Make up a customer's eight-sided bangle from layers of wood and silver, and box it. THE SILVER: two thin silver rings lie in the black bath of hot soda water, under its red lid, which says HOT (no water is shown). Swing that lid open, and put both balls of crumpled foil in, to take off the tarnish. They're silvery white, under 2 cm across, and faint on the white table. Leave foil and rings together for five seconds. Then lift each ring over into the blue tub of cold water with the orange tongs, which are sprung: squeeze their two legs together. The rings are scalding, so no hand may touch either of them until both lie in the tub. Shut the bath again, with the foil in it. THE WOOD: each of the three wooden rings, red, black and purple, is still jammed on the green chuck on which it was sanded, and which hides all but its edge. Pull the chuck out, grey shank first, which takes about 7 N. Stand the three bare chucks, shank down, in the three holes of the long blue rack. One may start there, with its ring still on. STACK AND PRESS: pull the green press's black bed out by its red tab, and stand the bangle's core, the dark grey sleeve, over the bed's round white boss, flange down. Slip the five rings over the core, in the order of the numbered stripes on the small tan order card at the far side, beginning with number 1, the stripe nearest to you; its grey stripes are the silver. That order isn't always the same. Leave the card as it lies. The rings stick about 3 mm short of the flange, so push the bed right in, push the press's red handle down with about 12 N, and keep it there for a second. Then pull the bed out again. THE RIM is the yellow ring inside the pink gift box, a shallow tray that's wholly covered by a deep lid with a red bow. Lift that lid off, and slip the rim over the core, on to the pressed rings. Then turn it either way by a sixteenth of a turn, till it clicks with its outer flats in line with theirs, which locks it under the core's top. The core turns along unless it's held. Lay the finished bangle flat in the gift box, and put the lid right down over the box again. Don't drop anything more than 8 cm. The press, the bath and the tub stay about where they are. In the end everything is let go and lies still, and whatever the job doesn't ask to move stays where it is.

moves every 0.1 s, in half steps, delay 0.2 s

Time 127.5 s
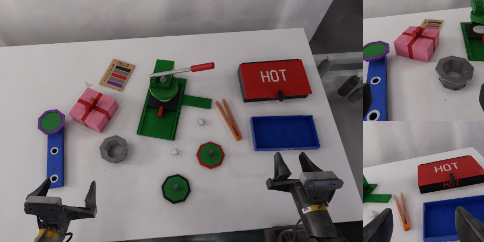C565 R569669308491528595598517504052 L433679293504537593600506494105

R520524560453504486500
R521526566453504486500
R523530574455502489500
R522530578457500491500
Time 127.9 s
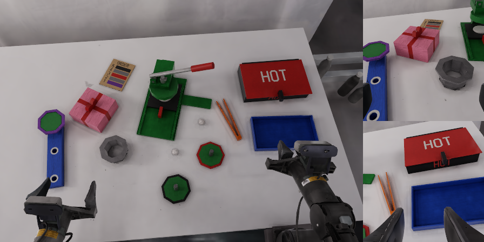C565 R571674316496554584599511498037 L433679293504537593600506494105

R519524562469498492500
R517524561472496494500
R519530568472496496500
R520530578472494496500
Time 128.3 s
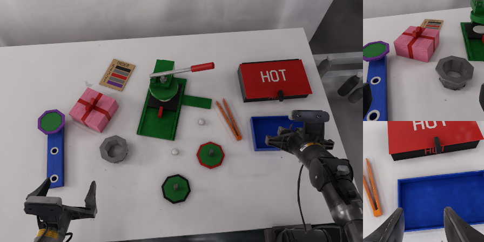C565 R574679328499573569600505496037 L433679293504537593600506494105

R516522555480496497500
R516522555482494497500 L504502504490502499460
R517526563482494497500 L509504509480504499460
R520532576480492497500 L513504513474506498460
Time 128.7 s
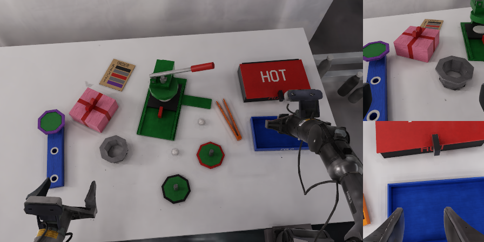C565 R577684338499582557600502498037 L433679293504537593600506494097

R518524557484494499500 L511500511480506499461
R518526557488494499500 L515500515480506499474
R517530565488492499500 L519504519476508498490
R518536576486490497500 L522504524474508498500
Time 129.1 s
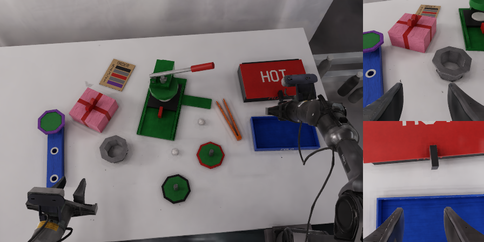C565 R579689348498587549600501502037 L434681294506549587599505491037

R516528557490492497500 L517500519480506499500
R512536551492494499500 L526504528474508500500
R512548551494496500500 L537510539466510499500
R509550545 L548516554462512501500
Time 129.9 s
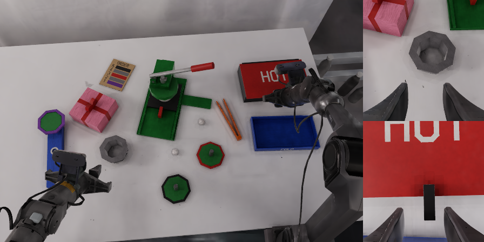C565 R582703364496592538600501509037 L444685305513576564598501479032

R503496514 L555522562480506504500
R503496512 L541516545486504503500
R503498512 L541516545488502503500
R503498510 L546518552490500503500
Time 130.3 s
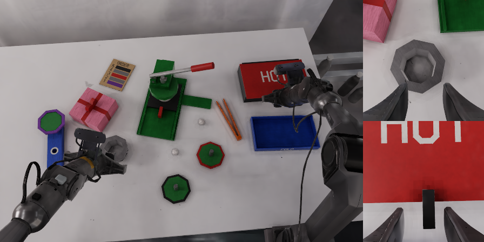C565 R582704365496592539600500509037 L452689314513584553597500476032

R503498510 L555520562490500503500
R502498506 L541514545494500502500
L541516545
L546518552496498502500
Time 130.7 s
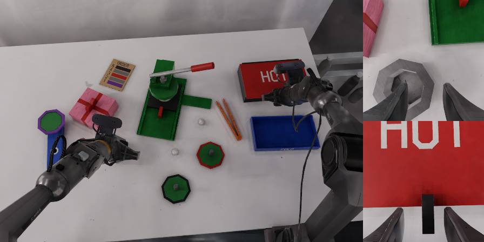C565 R582704366496592540600500509037 L459692323512587548597501475032

L555520562
L541514547
R502500500500500500470 L541516545498498500500
R502500500500500500470 L546518552500496500500
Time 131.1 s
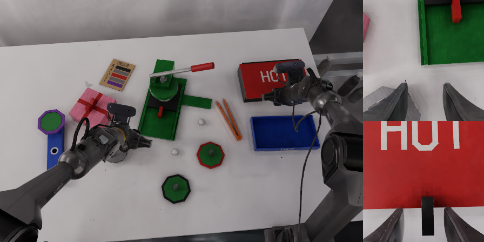C565 R582704366496591540600500509037 L466695332511588546597501476032

R502500500500500500484 L555520562
L541514545
L541518545502496500500
L544522551502494498500
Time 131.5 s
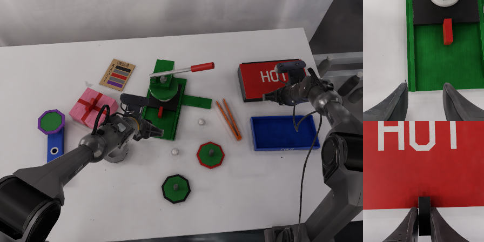C565 R583704366496591541600500508010 L473698340510588546597501478032

L554526562504494498500
L539520543
L531528540502496498500
L529538542
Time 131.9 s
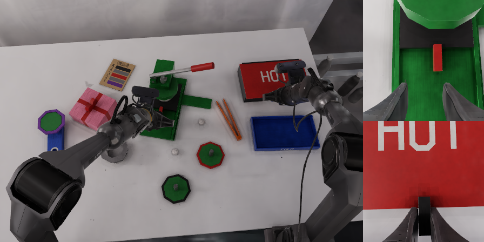C565 R583704366496591541600500508010 L479702349509587548598501480032

R498486500504500500500 L525544542
R498472502506500500500 L519544536
R498454504508500501500 L512524523
R499438508512500501500 L509508515
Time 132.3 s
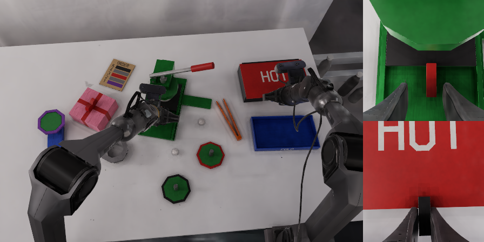C565 R583704366496591541600500508010 L483710355508588548598501482032

R497418516516500501500 L507498511
R496402522520500501500 L507494509
R495390536524500500500 L505496508504500498474
R494382548528500500500 L505496508504500498474
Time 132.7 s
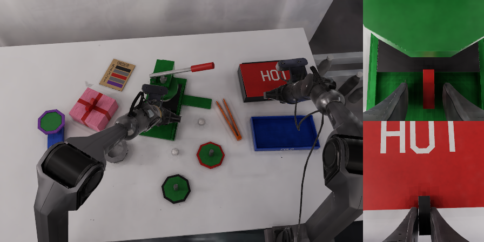C565 R583700367496591542600501508010 L484712356508588547598501482032

R497398544526500500500 L506496506502500498488
R496394556530500500500 L502498506
R495388570534500501500 L502498504
R493390572534500501500 L502498504
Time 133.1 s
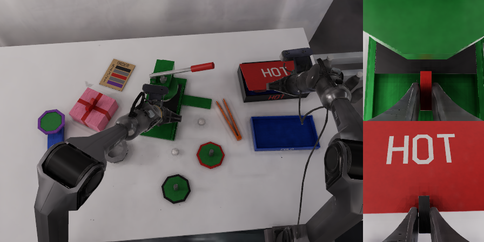C565 R583691369495589544600501509010 L484712357509587548598500482010

R492394584536502501500 L502498506
R491402590536502501500 L502498506
R492420580530502500500 L502498504
R492432584530502500500 L496498478
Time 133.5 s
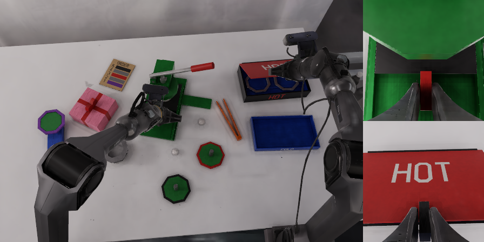C565 R582680378494585553600501509010 L484712357509587548598500482010

R491438590530502502500 L491500453502498502490
R492448576526502502500 L491502453
R492460574524502502500 L485502439500496502504
R492464578526502502500 L482502424
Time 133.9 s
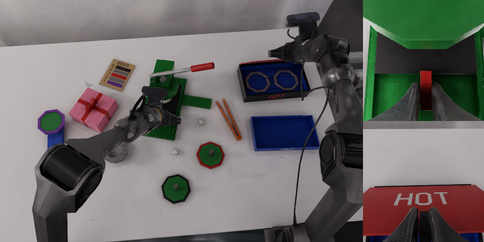C565 R581672389494579561600500510010 L484712354509586550598500482010

R492470576524502502500 L480502416496498502490
R495478566522502502500 L482502422
R496484554518502501500 L483502433498498502504
R497488538514502501500 L488502451
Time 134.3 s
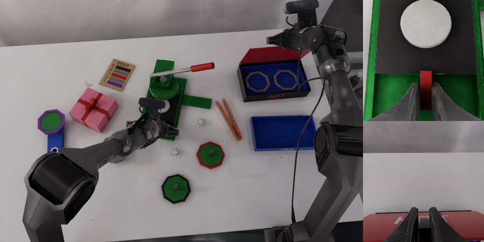C565 R580668399493573568600500510010 L482712345509586550598501482010

R498492530512502501500 L489500457498498502490
R498494528512502501500 L489500461
R498494528510502501500 L487502461496498502504
R498494526510502501500 L489502463
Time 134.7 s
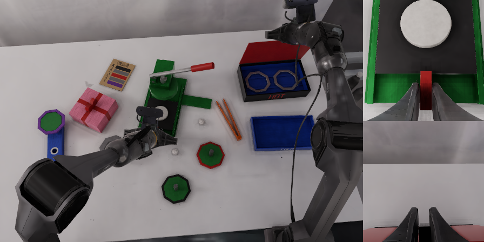C565 R580668404493571571600500510010 L481712339509586550598500482010

R498496522508502501500 L489500463498498502490
R499496520508502501500 L489500465
R499496520508502501500 L489502465498498502504
R499496520508502501500 L490500469
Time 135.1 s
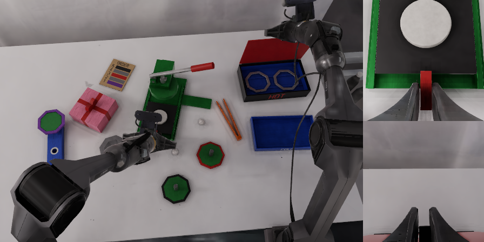C565 R579667406493569572600500510010 L480712335509586550598500482010

R499496518508502501500 L492500475498498502490
R499496516508502501500 L492500479
R499498514506502500500 L491500481498500502504
R499498512506502500500 L493500481
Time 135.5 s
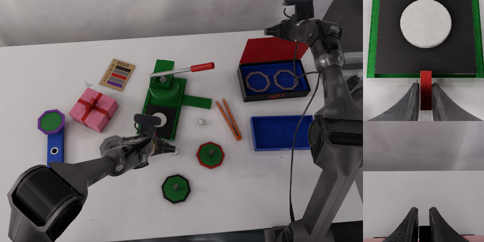C565 R579667407493569572600500510010 L480712333509586550598500482010

R499498512506502500500 L491500483498498502490
R499498510506502500500 L491500483
R499498508 L493500487498500502504
R500498506 L497500492
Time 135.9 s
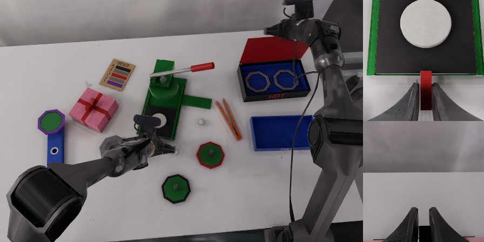C565 R579667408493568573600500510010 L480712332509586550598500482010

L498500496500500500490
hold
L498500500500500500504
hold
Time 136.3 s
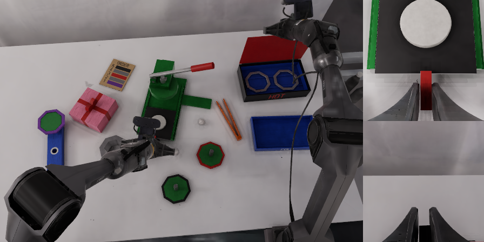C565 R579667409493567574600500509010 L480712331509587549598500482010

L498500500500500500490
hold
R500500498500502500524 L498500500500500500504
R500500498500502500524
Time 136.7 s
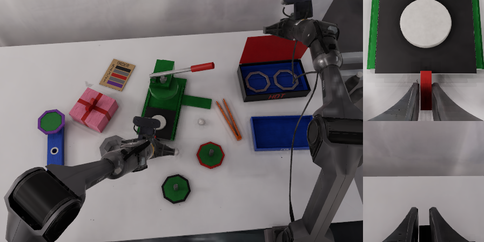C565 R579667409493566575600500509010 L480712331509587549598500482010

R500502496498500500515 L498500500500500500490
R503506492
R503506492 L498500500500500500504
R501506492
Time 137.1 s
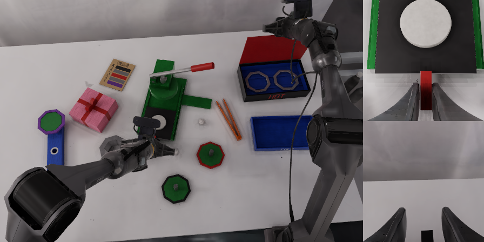C565 R579666410493564576600501508033 L480712331509587549598500482010

R500504494 L498500500500500500490
R500500496
L498500500500500500504
R499472482
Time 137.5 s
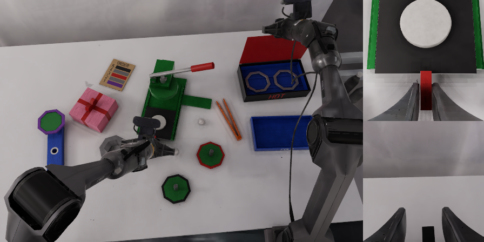C565 R578668409493566575600501508033 L480712331509587549598500482010

R497446466498500500500 L498500500500500500490
R493428453
R476446442494504504500 L498500500500500500504
R457474437489506507500
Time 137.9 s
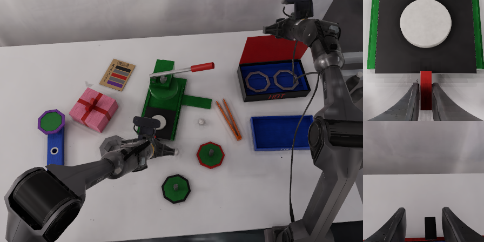C565 R578664406493567574600501509033 L480712331509587549598500482010

R445498434485508509500 L498500500500500500490
R437516437483506507500
R438524441483506507500 L498500500500500500504
R440526443486506505500
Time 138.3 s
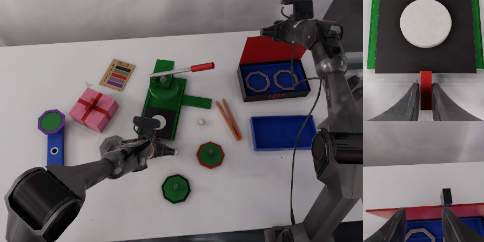C565 R572659395493571570600504507033 L480712331509587549598500482010

R461518463492506503500 L498500500500500500490
R461516463492506503500 L498500500500500500518
R453520456492506503500 L498500500500500500519
R446524448490506503500 L498500500500500500513
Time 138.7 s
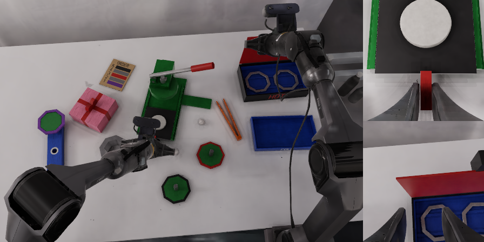C565 R562663387492577564600506504033 L479712331509587549598500482012

R459516463494504504500 L502500504
R459516465494504502500 L504498506
R455520459494504502500 L504500504
R446526450492504501500 L504498504
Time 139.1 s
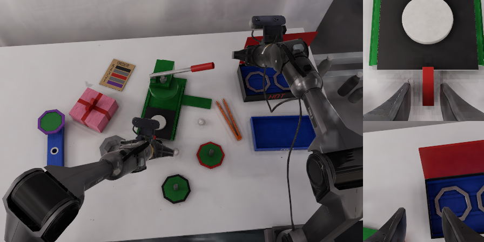C565 R554667379493580559600507502033 L479712330509587549598500482027

R459518465 L504498504
R459516465496502502500 L498476500500498500500
R453518458496500502500 L492454493
R445524452496500502500 L487436487500496502500
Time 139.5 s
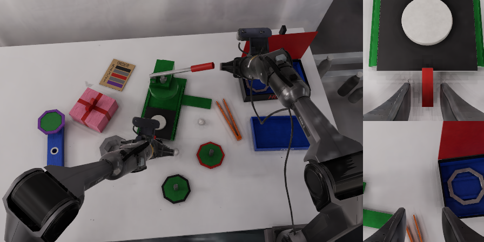C565 R546671372493583555600507501033 L479712330509587549598500482027

R458516467 L491450489
R456516467500500500500 L475468488498488500500
R451516462500500500500 L461478487496482500500
R441522455498500500500 L449480486494476500500
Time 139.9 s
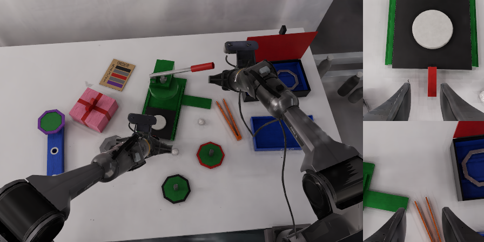C565 R539676364493585551600507502033 L477703329507587549599501484027

R456514469 L457490487492480499500
R458516469500500500500 L455498487492480501540
R453518462500498500500 L449504486492478501540
R443524454500496500500 L443506488492474501540
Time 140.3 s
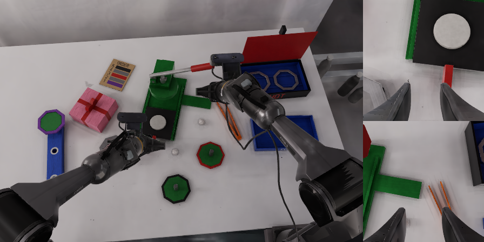C565 R530680357494587549600505503033 L471700328503587548600500495034

R456516467 L457506489494480500537
R456516467502498500500 L457506487494478500524
R451518462502496500500 L453504486494476500508
R439524453500496500500 L447504488494472500500
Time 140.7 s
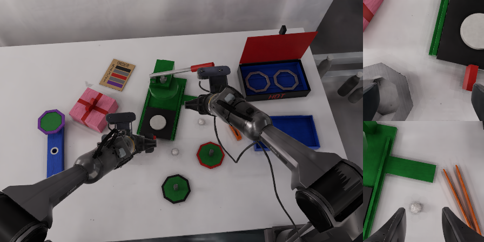C565 R523684349494588548600504505033 L464700327497589546600500506093

R454518466 L459504489494478500500
R454522466502496500500 L459506487494478500500
R453532462500496498500 L455506487494476500500
R441540453500494496500 L447506486494472500500
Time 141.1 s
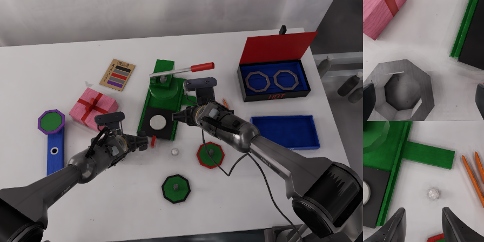C565 R515686342493587548600504508033 L457700327492589544598500517097

R456532467 L461504487496478500500
R457532465500496498500 L479504488496486500500
R453534462502496498500 L491504491498492498500
R447538458502494500500 L495504492
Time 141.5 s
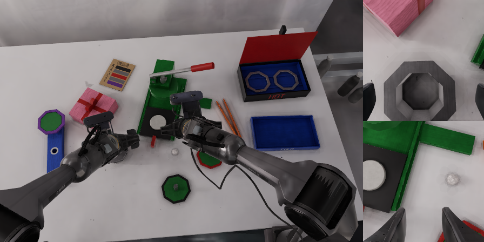C565 R507690335493588548599502511033 L451700326487590541596501529097

R457534465 L495504492
R468538476 L495504492
R477540484500498500500 L496502494
R481542489
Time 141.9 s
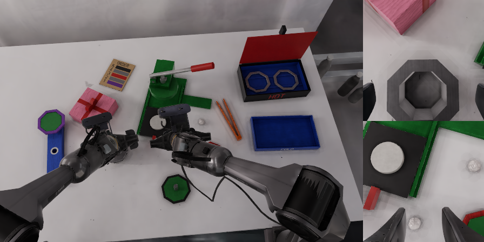C565 R500694329492587548599501515033 L450700325487590541595500530097

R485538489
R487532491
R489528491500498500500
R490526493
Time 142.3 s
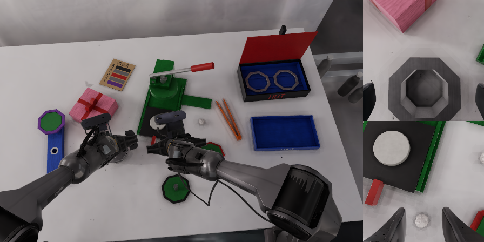C565 R497700327492587549599501515033 L450700325487591540595500531097

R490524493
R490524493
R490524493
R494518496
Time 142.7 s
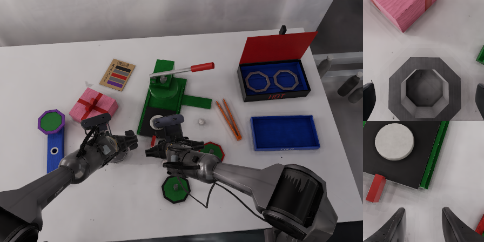C565 R496702326491587549599501516033 L450700325487591540595500531097

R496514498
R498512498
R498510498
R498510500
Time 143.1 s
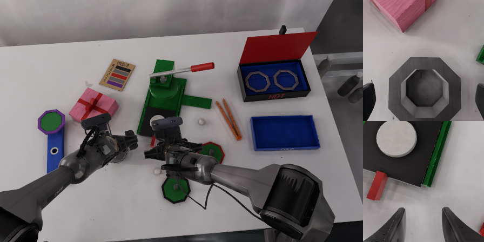C565 R495704325491587549599501516033 L450700325487591540595500531097

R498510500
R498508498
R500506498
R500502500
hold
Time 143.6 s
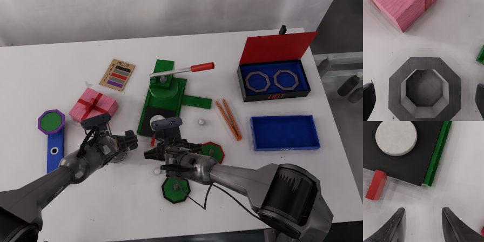C565 R495705325491587549599501516033 L450700325487591540595500531097

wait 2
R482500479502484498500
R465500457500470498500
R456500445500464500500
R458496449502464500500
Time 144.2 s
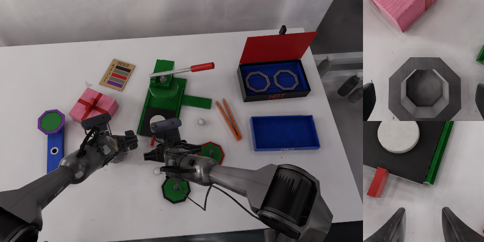C565 R494705324490587548598501519033 L450700325487591540595500531097

R465492455500472502500
R478488472500482502500
R482488479502484502500
R484490479500488504500
